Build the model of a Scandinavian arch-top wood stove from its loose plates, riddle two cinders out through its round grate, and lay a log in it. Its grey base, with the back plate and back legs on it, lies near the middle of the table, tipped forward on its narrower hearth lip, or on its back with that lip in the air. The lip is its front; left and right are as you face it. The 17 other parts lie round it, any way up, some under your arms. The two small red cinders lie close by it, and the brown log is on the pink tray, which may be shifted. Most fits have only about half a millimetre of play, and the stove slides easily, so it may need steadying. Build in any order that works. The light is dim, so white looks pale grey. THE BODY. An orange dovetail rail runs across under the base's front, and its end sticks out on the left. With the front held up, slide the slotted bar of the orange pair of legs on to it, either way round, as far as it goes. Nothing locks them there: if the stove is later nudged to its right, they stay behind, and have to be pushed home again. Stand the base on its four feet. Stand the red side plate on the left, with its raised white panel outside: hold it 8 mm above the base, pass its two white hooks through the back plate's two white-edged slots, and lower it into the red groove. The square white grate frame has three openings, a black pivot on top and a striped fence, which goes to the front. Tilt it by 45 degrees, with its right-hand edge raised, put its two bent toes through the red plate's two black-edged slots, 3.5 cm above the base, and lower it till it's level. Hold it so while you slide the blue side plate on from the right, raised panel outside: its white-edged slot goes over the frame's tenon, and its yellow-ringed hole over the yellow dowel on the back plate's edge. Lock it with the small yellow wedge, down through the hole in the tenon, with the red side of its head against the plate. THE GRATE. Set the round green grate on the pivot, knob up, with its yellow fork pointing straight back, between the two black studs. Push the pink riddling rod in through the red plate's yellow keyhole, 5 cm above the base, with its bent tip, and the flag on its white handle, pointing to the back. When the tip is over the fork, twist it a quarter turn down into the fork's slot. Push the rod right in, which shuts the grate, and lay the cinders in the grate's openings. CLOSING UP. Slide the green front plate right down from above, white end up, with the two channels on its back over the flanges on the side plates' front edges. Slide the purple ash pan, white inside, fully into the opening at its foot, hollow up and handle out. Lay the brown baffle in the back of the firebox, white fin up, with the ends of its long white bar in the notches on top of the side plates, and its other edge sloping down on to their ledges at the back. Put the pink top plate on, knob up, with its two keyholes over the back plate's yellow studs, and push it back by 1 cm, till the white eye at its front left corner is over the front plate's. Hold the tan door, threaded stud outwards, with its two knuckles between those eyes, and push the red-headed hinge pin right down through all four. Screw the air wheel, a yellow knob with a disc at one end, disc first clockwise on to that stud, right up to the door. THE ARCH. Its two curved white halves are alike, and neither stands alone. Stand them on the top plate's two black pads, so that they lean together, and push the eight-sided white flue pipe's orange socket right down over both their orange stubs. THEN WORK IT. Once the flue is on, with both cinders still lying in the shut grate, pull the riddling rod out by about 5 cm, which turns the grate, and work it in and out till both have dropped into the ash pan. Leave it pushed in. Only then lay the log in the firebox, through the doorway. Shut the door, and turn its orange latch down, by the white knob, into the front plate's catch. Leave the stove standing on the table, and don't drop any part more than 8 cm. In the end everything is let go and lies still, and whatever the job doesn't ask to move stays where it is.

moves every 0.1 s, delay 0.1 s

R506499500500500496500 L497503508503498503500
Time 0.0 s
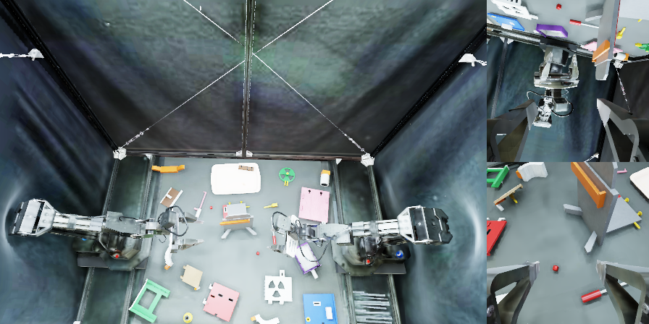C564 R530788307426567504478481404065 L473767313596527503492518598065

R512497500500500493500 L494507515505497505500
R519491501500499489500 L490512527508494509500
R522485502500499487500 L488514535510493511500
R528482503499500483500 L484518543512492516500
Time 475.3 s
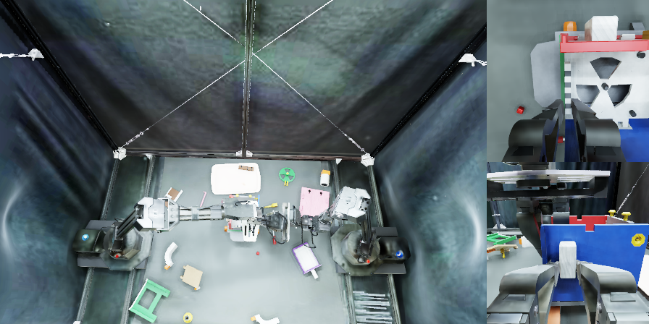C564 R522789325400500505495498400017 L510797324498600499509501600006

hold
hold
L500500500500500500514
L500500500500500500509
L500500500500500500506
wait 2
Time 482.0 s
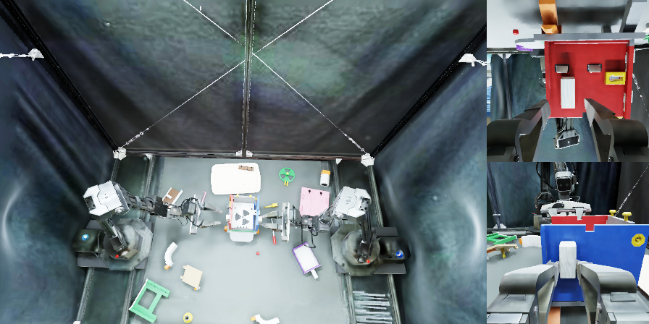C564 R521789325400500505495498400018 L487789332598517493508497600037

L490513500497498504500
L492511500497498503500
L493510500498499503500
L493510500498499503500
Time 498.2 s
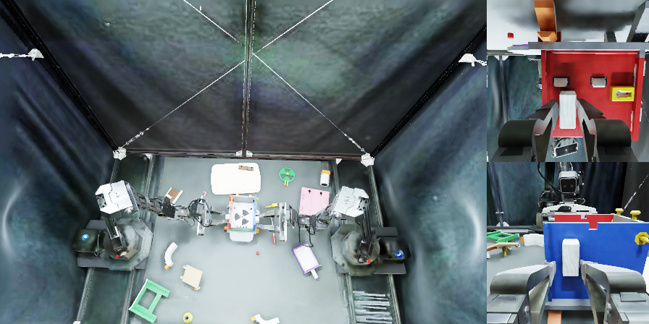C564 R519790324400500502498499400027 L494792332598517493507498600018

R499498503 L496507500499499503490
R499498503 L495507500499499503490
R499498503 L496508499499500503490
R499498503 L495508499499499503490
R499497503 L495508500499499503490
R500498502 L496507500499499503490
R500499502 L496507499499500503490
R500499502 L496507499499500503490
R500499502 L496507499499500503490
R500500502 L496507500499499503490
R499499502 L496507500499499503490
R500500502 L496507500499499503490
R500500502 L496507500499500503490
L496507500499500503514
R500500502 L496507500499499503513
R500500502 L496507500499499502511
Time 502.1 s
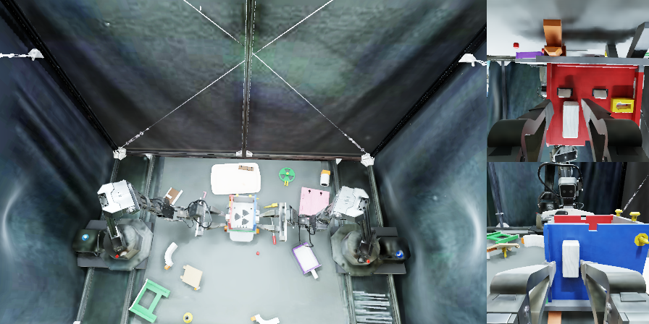C564 R519790324400500502498499400027 L492796331597521493507501600030

L505491503502500497500
L505491502502500497500
L505491502501500497500
L505492502502500497500
L505491502502500497500
L505492502502500497500
L505491502502500497500
L505492502
L505492502502500498500
L505492502
L505492502
L505492501501501497500
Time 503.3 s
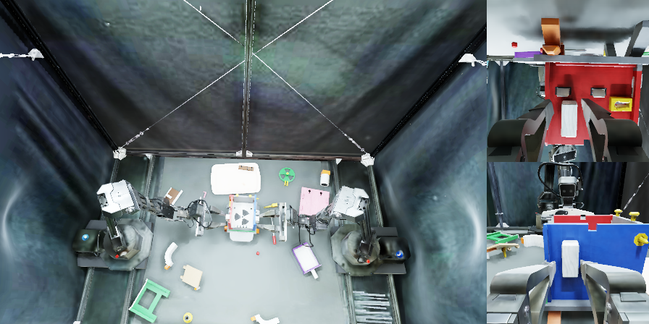C564 R519790324400500502498499400027 L492796332597521494506501600030

L505492501501501497500
L506491502501500497500
L505492503
L505493502
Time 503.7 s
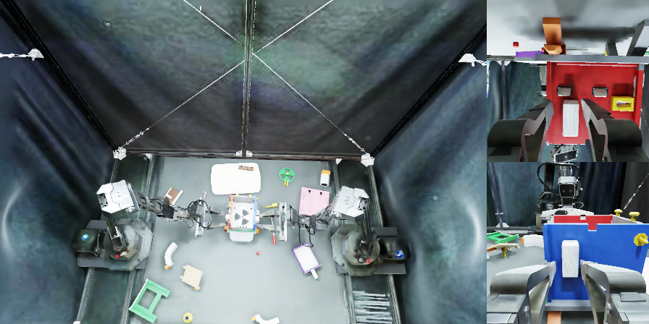C564 R519790324400500502498499400027 L492796331598521493507500600030

L505492503
L505492502502500497500
L505493502
L505492502
L505493502
L505493502
L505493502
L508489503502500497500
L509487504502501496500
L509487504502500496500
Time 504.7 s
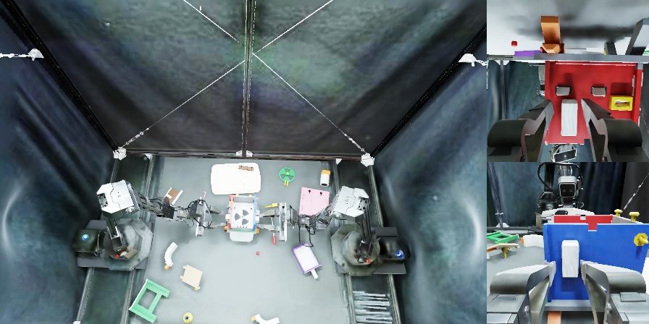C564 R519790324400500502498499400027 L493795332598521493507500600030

L507490503502500497500
L506490502502500497500
L506490502501500497500
L506491502501500497500
L506491502
L506491502502500497500
L505491502502500497500
L506491502501500497500
L506491502501500497500
L505491502
L505491502
L505491502502500497500
L506491502502501497500
L505491501
L505491502
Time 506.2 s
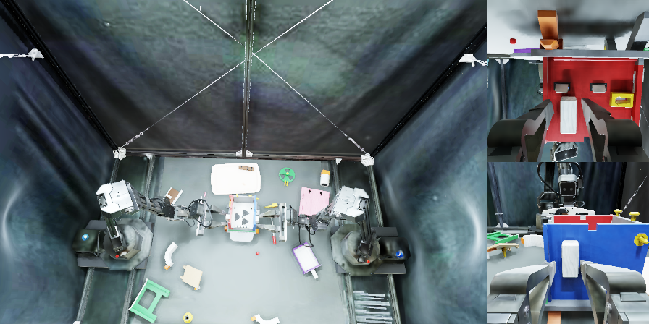C564 R519790324400500502498499400027 L493794332598520493507499600030

L506491502
L505492502
L505491502
R506500499 L497494502500500498500
R512500500 L489496502500499499500
R520501501500500500513 L481493503
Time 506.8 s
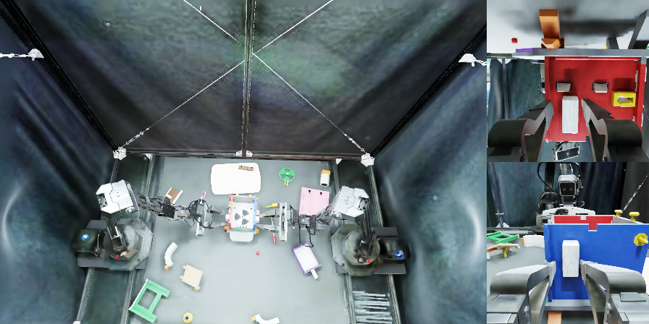C564 R520790324400500502498499400027 L492794331598520492508499600030

R525501503500501500513 L476491503
R521503505493503495507 L475489507506496504500
R515505506486505489500 L474489508511493510500
R511506507481507487500 L473489509514491515500
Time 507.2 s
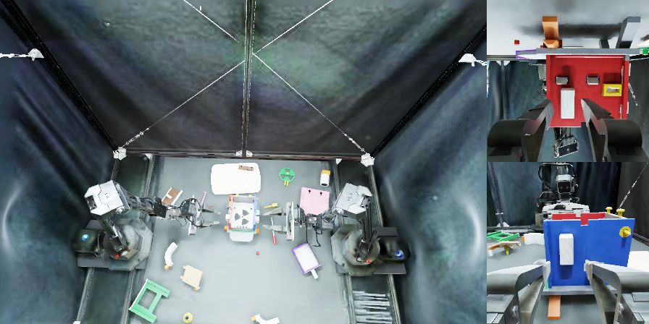C564 R527790325400505504495492400039 L483792333597526498503495600030

R509508509479509486500 L472490509514489517500
R508509510478511486500 L471489509512488519500
R507509511479512487500 L469489509510487520500
R506509509479512488500 L467489510505487521500
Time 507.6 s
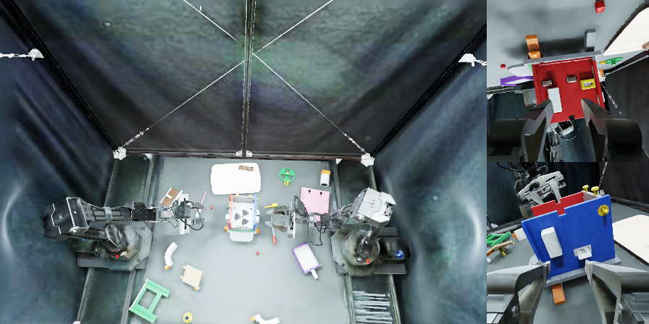C564 R529791330403520513482470406039 L473789337589543515493480598030

R506510508479512489500 L466490509501486522500
R505509507479513490500 L471486512498486521500
R503507509479514491500 L475484511495486521500
R501505508480514492500 L479485508490487520500
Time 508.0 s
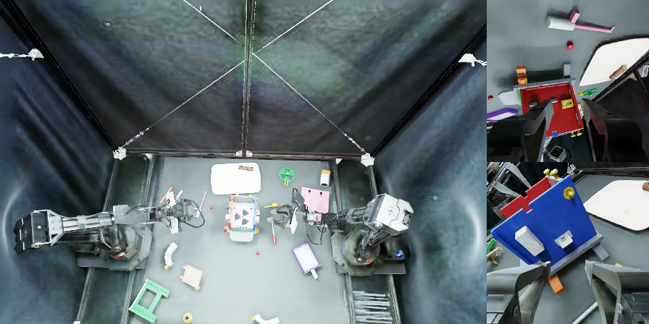C564 R532795334410539521459447425039 L457787341566569530482476595030

R501504509480515492500 L481485507489488519500
R500503509481516493500 L483485507488488518500
R500504508481516493500 L484485508488487518500
R500504507482516494500 L485487508487488519500
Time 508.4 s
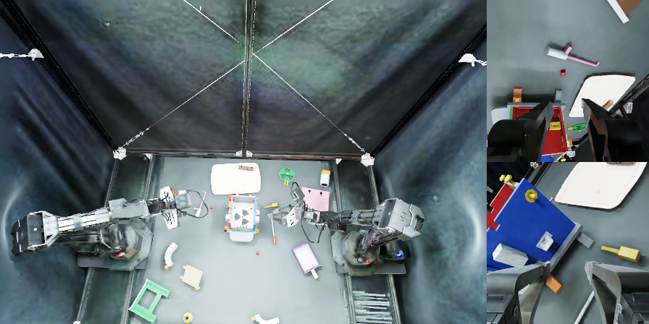C564 R533797338420553527441436451039 L448785342543586526473485595030

R500503508482517494500 L486488507487489519500
R499502508482518494500 L487488507486489518500
R499502507482518494500 L488487507485489517500
R498502507483518494500 L491488507487491514500
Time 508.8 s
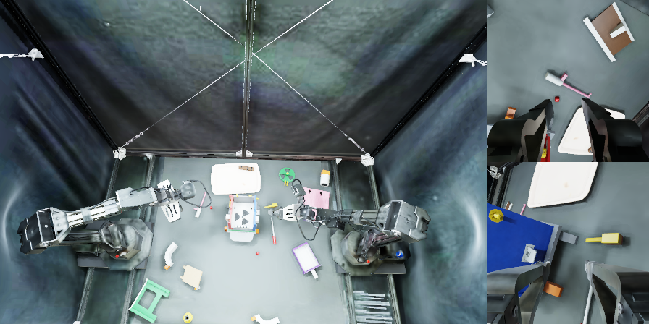C564 R535800341430565530429433479039 L442783343520597516464492593030

R499502507484518494500 L494490507489492512500
R499502507484519494500 L496491505491494509500
R499502507484520494500 L498491505492495507500
R499502507484520494500 L500492505494497504500
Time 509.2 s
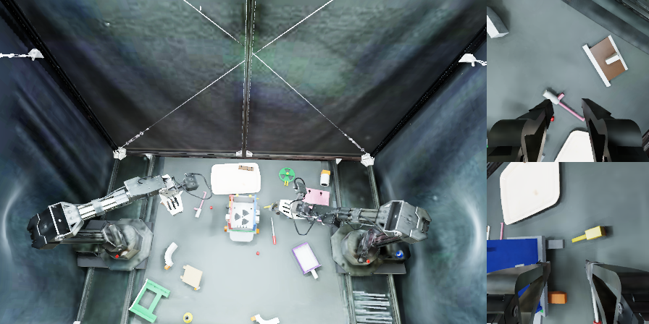C564 R537802345444577530424438517039 L437782343502600502455500589030

R500504508486519492500 L501493505496497503500
R500505508486520492500 L503494504
R500505508486520492500 L505494504
R501505508486521492500 L505494504
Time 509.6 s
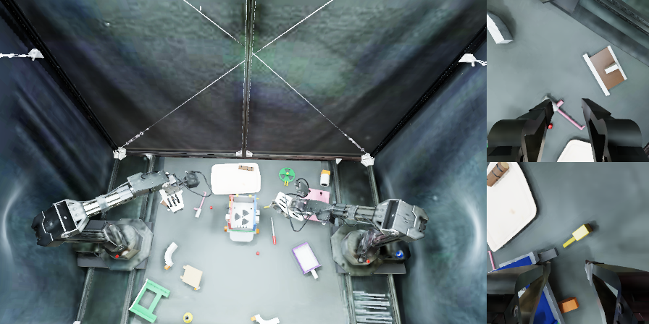C564 R538803347456585528426448543039 L436781343499600498453501588030

R501505509486521492500 L505494504
R502505509487522491500 L505494504
R502505510487523491500 L505494504
R502505509487522491500 L505494504
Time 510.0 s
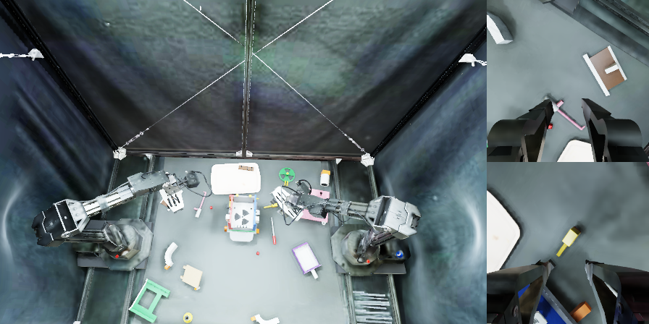C564 R540805349472593522437464569039 L436781343498600497453501588030

R503505509487522490500 L505495504
R502504509488523490500 L505494504
R502504508488523490500 L505495504
R501504508490520491500 L505495504
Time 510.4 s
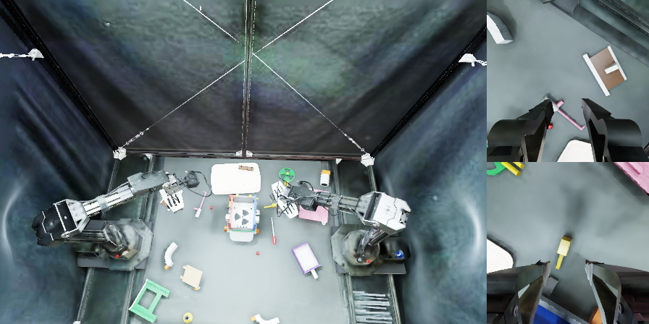C564 R543808351489599512460485590039 L436781343498600497453501588030

R502503508492517492500 L505495504
R501502506494513493500 L505494504
R500502506495511494500 L505495504
R499501505496509496500 L504496504
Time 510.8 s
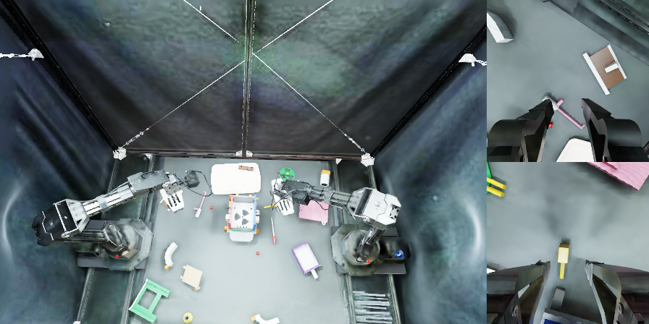C564 R544809352498600505474494596039 L436781344499600498453501588030

R500500505497507497500 L503496503
R500500504498504498500 L503496503
R499501503499502499500 L503496503
R499500503 L503496503
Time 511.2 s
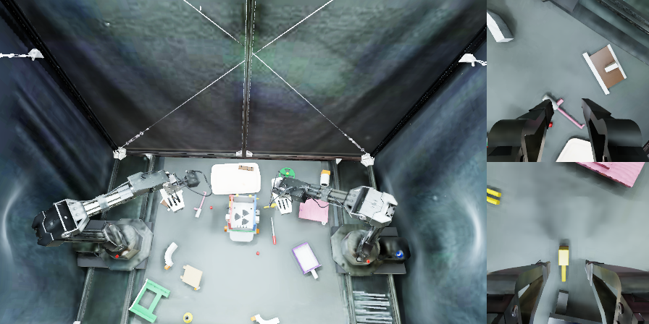C564 R545809352501600502480498598039 L436781344499600498453501588030

R499500503 L503496503
R499501504 L503496503
R499500503 L503496503
R499500503 L503496503
R499500503 L503497503
R499500503 L503497502
R498500503 L502497502
R499500503 L502497502
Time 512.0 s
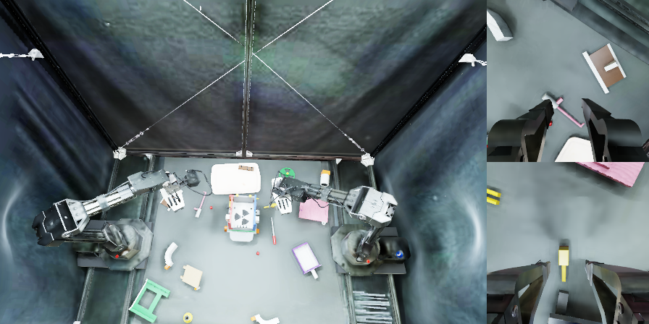C564 R545809353501600502480498598039 L437780344499600498453501588030

R499501503 L502498501
R499500503 L502498501
R499500503 L503497501
R498500503 L502497502
R499500503 L502498502
R499500503 L502498501
R498500503 L502498501
R499500503 L502498502
R501509502499501499500 L502498502
R502516502 L502498501
R503518501 L502498501
R504516501 L502498502
R503515500 L502498502
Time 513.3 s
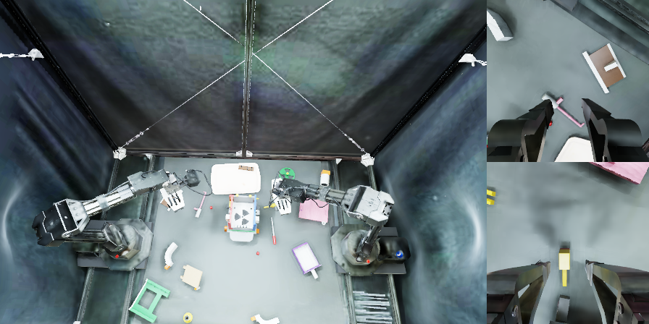C564 R544813353501600502481498598039 L437780344499600498453501588030

R503512500 L502498501
R503511500 L502498501
R502510501 L502498502
R502511501 L502498501
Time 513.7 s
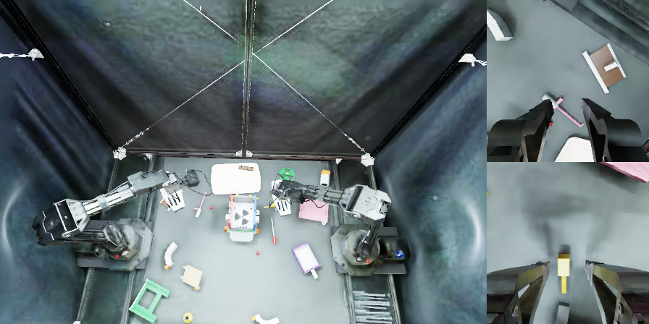C564 R545816353501600502481498598039 L437780344499600498453501588030

R502508501 L502498501
R503506500 L502498501
R503504501 L502498501
R501502501 L503498501
